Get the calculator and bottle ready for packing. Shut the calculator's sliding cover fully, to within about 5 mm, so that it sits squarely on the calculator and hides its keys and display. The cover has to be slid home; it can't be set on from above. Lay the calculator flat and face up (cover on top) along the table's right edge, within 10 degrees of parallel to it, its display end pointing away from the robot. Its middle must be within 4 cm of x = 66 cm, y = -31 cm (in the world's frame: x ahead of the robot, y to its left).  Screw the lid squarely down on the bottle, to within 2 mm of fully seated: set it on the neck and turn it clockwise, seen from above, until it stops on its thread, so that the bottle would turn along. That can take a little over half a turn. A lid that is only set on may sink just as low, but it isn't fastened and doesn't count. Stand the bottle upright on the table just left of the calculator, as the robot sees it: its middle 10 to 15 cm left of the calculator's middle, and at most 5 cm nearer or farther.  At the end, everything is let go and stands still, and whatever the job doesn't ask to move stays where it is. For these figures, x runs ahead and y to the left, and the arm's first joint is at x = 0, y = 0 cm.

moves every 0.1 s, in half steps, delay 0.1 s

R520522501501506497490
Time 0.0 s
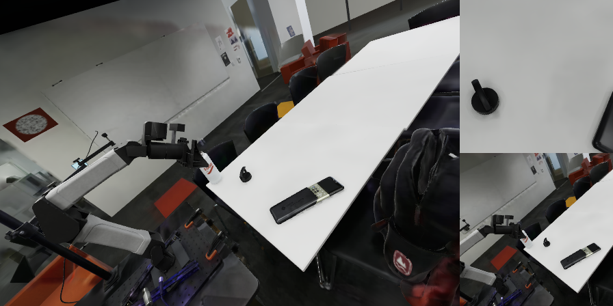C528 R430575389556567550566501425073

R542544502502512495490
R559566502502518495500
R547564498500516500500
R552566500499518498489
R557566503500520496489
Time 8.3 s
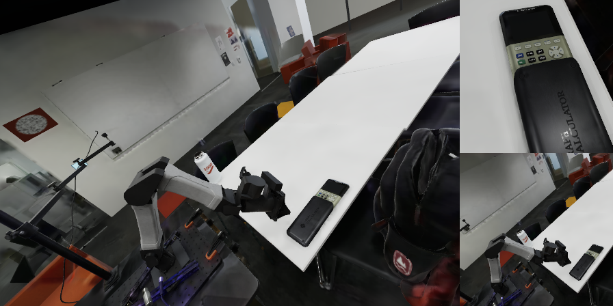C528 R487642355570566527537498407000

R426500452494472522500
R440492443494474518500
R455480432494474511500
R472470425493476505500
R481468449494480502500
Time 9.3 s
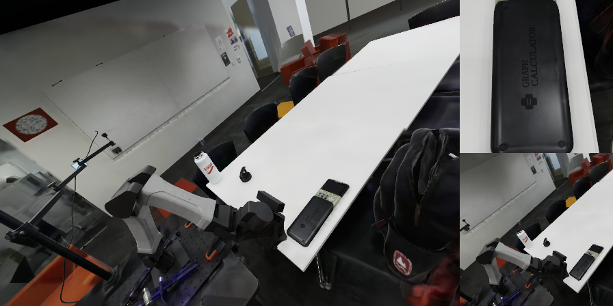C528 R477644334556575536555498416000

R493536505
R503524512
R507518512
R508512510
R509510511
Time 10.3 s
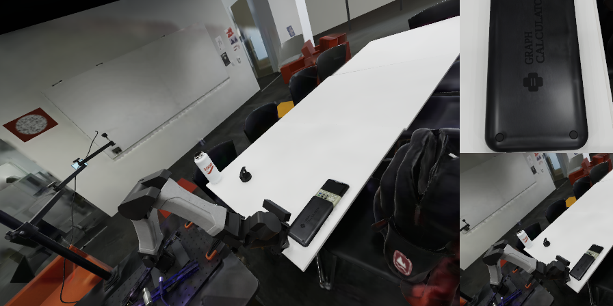C528 R476654334553577536556501417000

R503498507
R503498507
R503498507
R502498506
R502498506
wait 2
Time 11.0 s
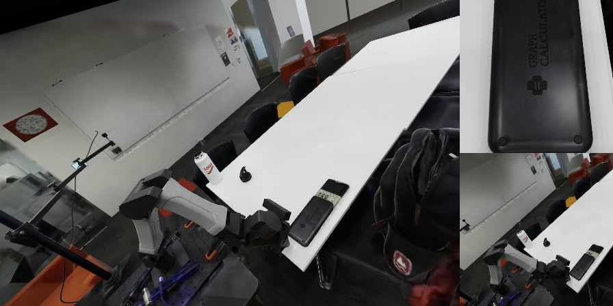C528 R476654335553577537557500418000

hold
hold
R508502503
R516506508
R524510512
R523514514
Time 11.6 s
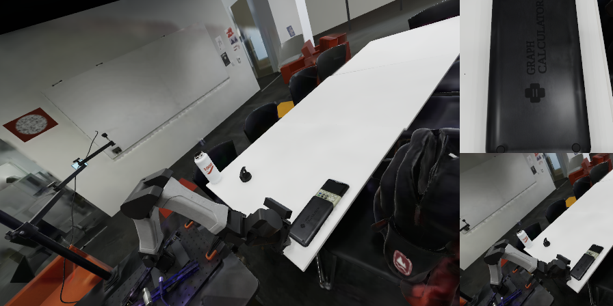C528 R479654336553576537557500418000

R522512517
R525508518
R525508520
R519512520500502506500
R515514520501502508500
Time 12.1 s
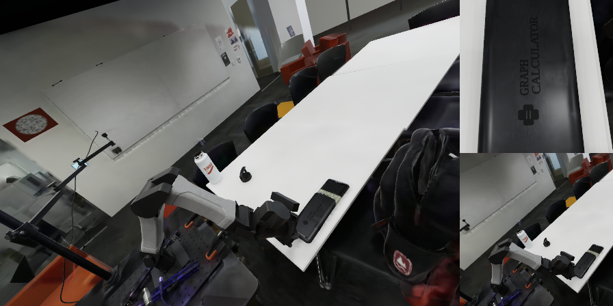C528 R487653340556575537557498418000

R513518521502502510500
R513520521500502511500
R511520521500502511500
R508520520500502511500
R508522520500502511500
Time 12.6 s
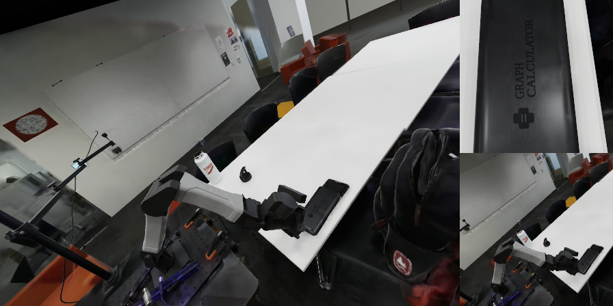C528 R494653344557574537557498418000

R510522520501502513500
R510522520499500513500
R509522522499500513500
R505524524499500513500
R505526524499502513500
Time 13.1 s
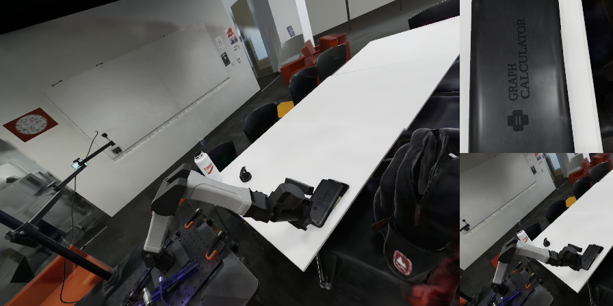C528 R502652349557573537557498418000

R506528526499502513500
R508532525499502513500
R504534526498502516500
R504536526498500516500
R506538530498500516500
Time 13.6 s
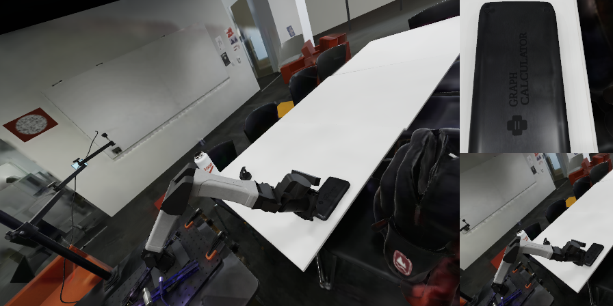C528 R510651353558573537556497417000

R505538533500500515500
R502540532500500515500
R499542529499500518500
R500540526499500518500
R499542524499500518500
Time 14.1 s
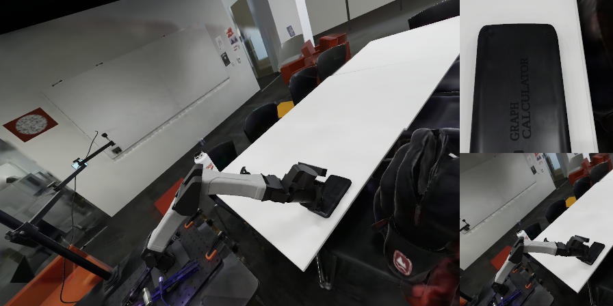C528 R518651360558572537556497417000

R494542522499500518500
R484500513498500516500
R474460506498500516500
R473438502497500514514
R483416501499500507509
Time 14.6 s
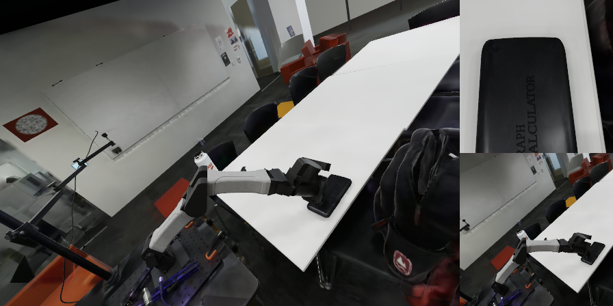C528 R520651364555575537557499418000

R484418498500500504524
R479426496500500504511
R483442496499500503510
R483448496499500503515
R481450497499500503517
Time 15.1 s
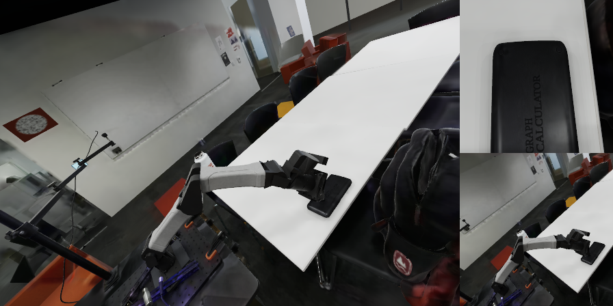C528 R518643364553577537557500418029

R483448496501500502540
R486442497500500500529
R488448498500500500519
R488460496
R488470496
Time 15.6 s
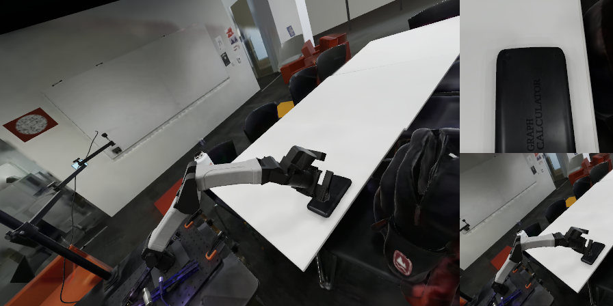C528 R517639363553577537557500418075

R488472498
R490470497
R490470497
R493470499
R497476499
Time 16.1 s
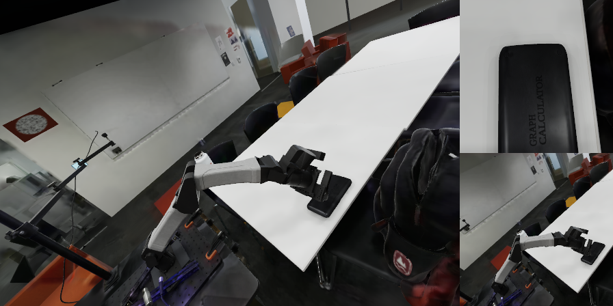C528 R516637363552577536557501418074

R497492499
R495508498
R493518499
R493516499
R497512499
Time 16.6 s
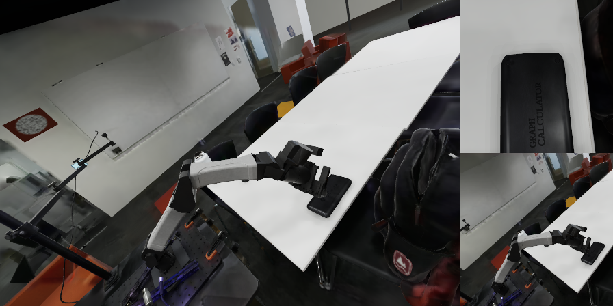C528 R516634363553577537557500418074

R500510500
R500508500
R502508499
R500508500
R502508499
R500508500
R500506500
R502506499
R500506500
R500506500
R500506500
R500506500
R497508497503500497494
R493510492506500493494
R489504489507500491492
R498474494508500484500
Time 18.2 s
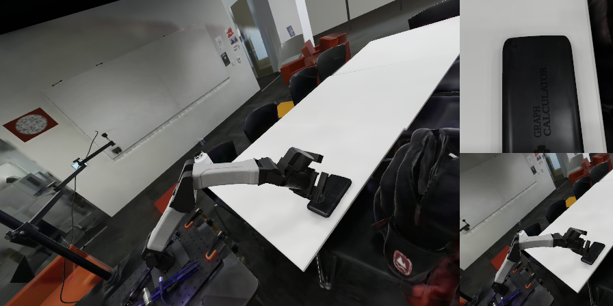C528 R512642363550579537557503418066

R519434494512500471490
R534412493515500463500
R534412493516500461490
R527426491515500463495
R518440491514500466488
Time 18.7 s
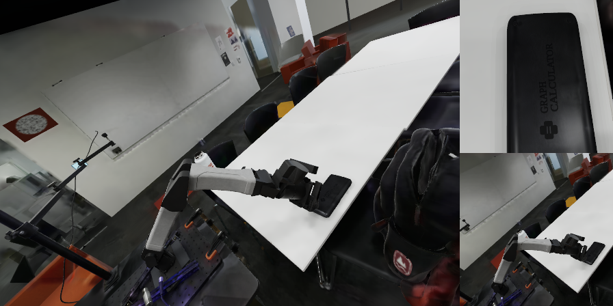C528 R508644361554574540557503418050

R514448492515498468495
R513446490517498467486
R515440489518498465495
R514436488519500462484
R516434487518498460495
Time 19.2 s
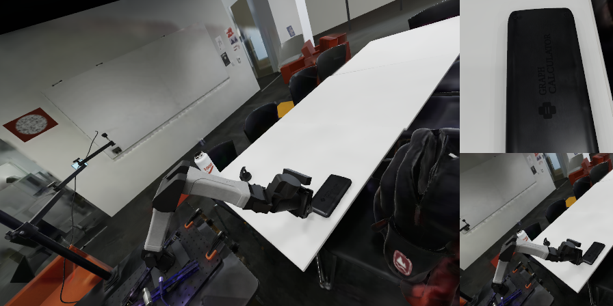C528 R504648357560566544556504418028

R514436488519498458482
R514438486519498458494
R516454487519498458482
R522466491519498458500
R530460499515498462500
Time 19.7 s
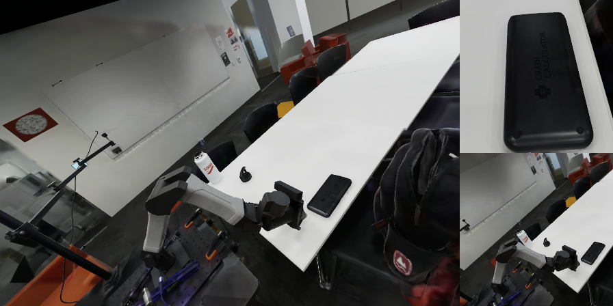C528 R500649354569553549556504417001

R531480507510496472500
R526500511506496482500
R522512511504498490500
R518504508503498492500
R522494506503498492500
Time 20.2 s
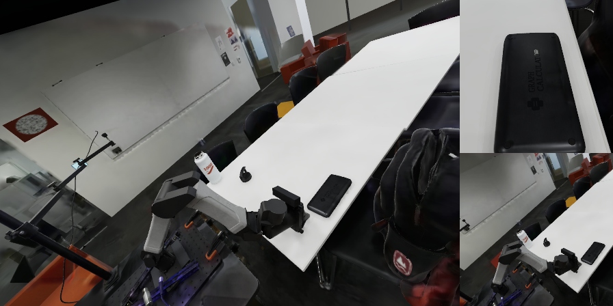C528 R502651353574543551556501417000

R528486506503500490500
R529488508503498490500
R525496507503498492500
R521502509
R519502510
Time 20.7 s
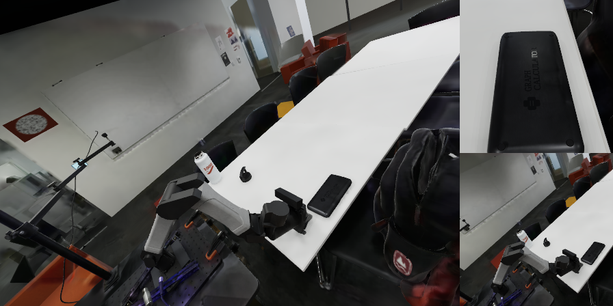C528 R504653353575541552556501417000

R517494510
R516486508502498495500
R519482510501498493500
R518482508501498493500
R516482508501498493500
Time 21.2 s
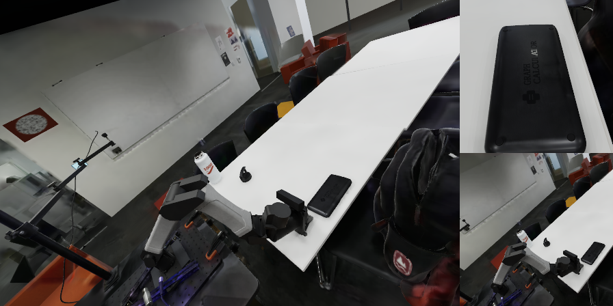C528 R504655354575542552556501417000

R516484508502498495500
R514486507
R509490505
hold
R496504502
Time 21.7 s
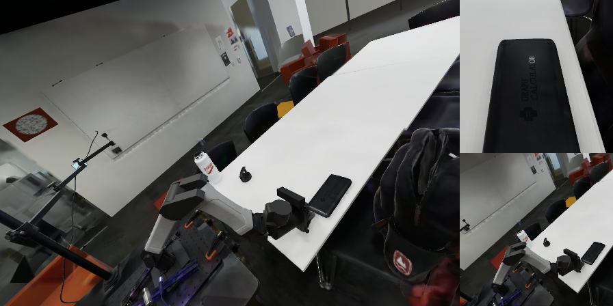C528 R507653354576539552557500418000

R496504502
R496504502
R498504501
R497504499
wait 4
R507506506
R513510512
R520510518
R524508521
R525504518
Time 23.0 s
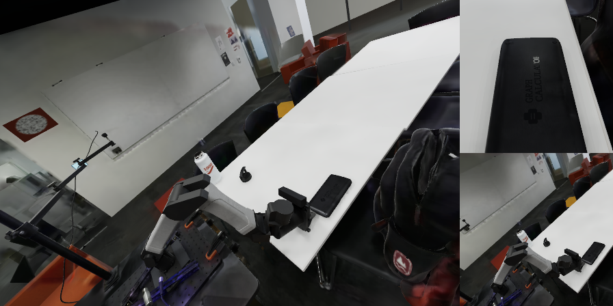C528 R508654357575538554558501418000

R528502515
R528502515
R527502517
R525504518
R525504518
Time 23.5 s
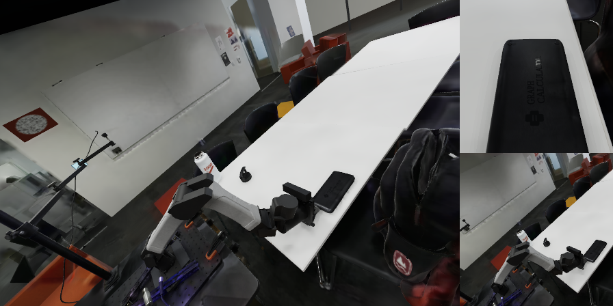C528 R513655360575538554558501419000

R525504518
R526504515
R526504515
R526504515
R513468512
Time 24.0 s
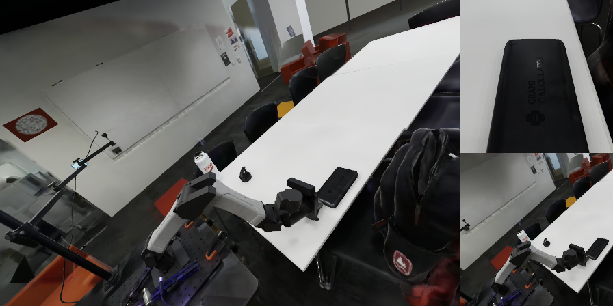C528 R518655364575538554558500419000

R502434506498504505500
R499410503499502503514
R506386500499502498509
R510388498500504494524
R503408497498504496511
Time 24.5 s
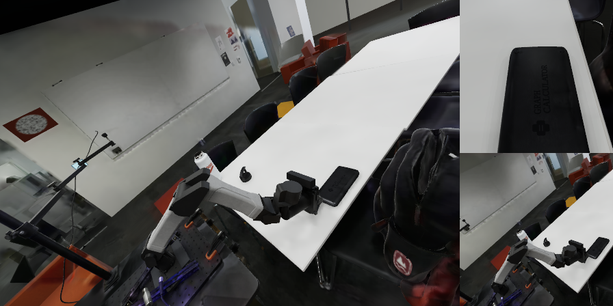C528 R519647366574540554558502419014

R493434494498504501527
R484452493499504503515
R484458493499504503540
R488456492498502501530
R495454493497502499520
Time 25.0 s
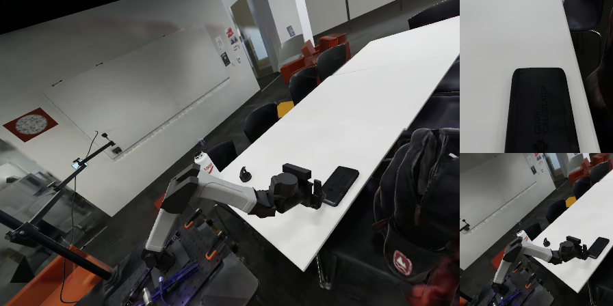C528 R518640366574540554558502419064

R500454494
R500458494
R500462494
R500462494
R500462496
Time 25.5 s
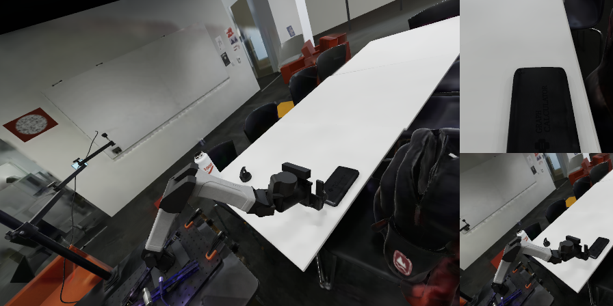C528 R518639366574540554558502419074

R502464495
R505474496
R502492495
R498508496
R497514497
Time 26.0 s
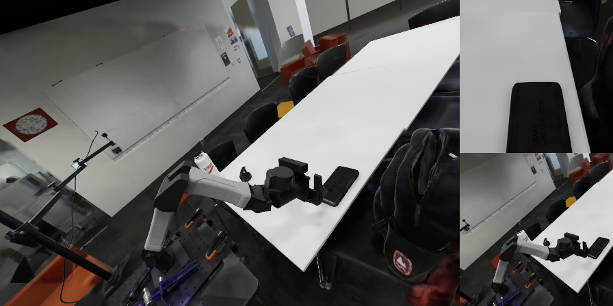C528 R518633365576538553557500418074

R497512499
R497512499
R499508498
R500508500
R500508500
R500508500
R500508500
R500506500
R500506500
R500506500
R500506500
R500506500
R500506500
R500506500
R496502510
R482486546501494502500
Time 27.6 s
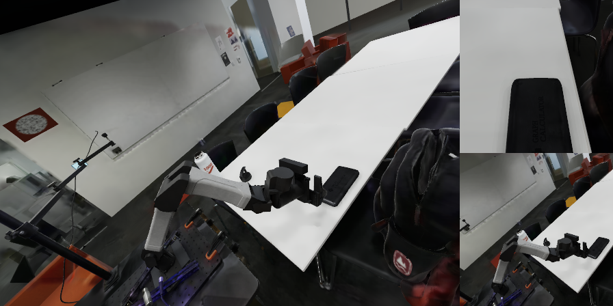C528 R518634365575539553557500418074

R462464598501486502500
R429440659501476502500
R393406708500466500500
R419398656503476497500
R403374663505474491500
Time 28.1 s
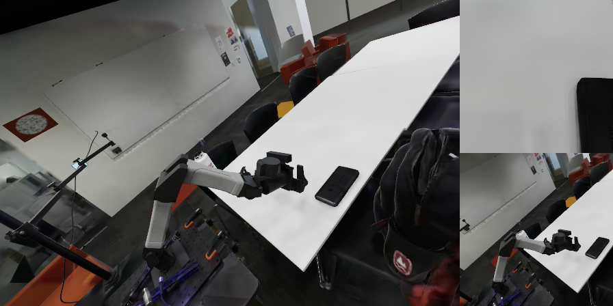C528 R505633390564544562569501428074

R370370668506474493500
R309374684502468499500
R348400640503474501500
R315396645504468500500
R290402625503468503500
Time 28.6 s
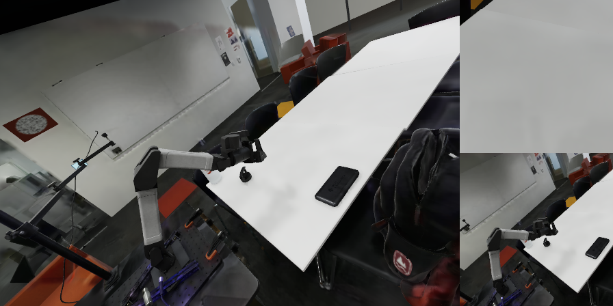C528 R475613427548541578585499448074

R248404603500466504500
R312418573502476504500
R301416562505472502500
R304428533503474503500
R287438507498474505500
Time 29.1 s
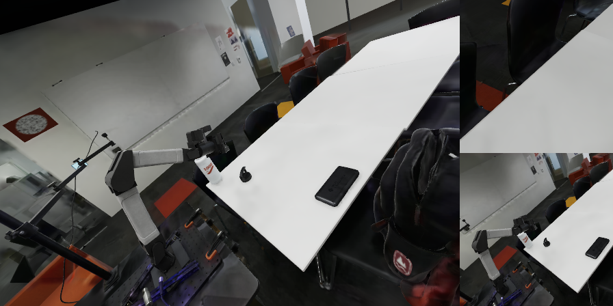C528 R433599448527541587596499471074

R279436504500470504500
R308438495503472503500
R366454479502484504500
R427474474499494503500
R473486476
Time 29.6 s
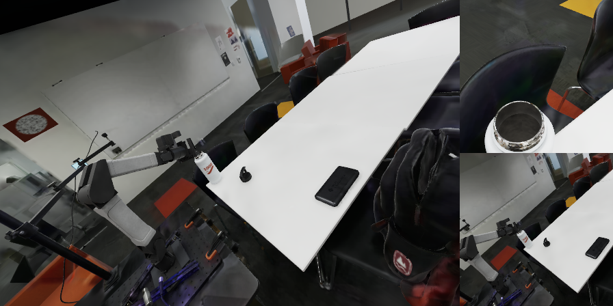C528 R393590450506542591600499494074

R492490481
R498488486501506502500
R499484487503504503500
R500482489503504503500
R498480490
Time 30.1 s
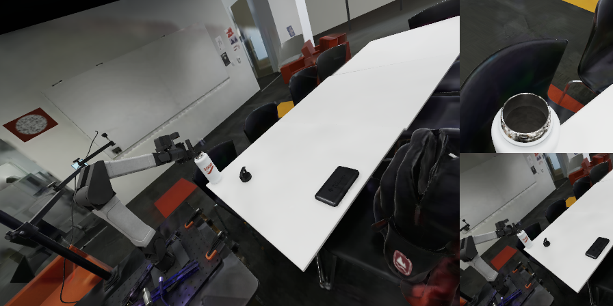C528 R392591449507544590600499493074

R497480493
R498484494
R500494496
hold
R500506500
